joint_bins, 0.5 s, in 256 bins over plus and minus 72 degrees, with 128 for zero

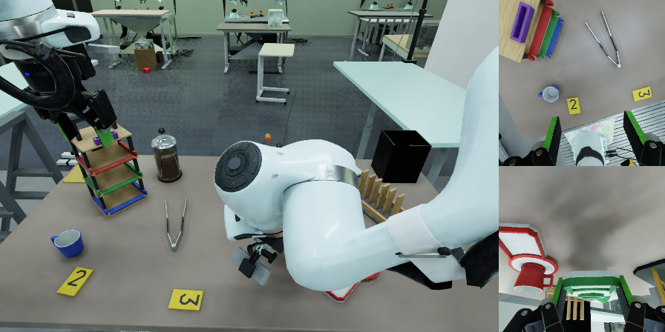R joints 53 -7 4 -141 -39 123 -57, 335 -98 84, 42 -34 -84, 62 79 -1, 64. L joints -33 -42 11 -137 9 106 -8, 364 301 307, 17 -5 -98, -25 -97 0, 76. Camera -94 1 563, 83 1 -57, 1 -100 1

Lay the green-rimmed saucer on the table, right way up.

130 143 133 125 106 134 147 69 128 128 128 128 128 128 128 217
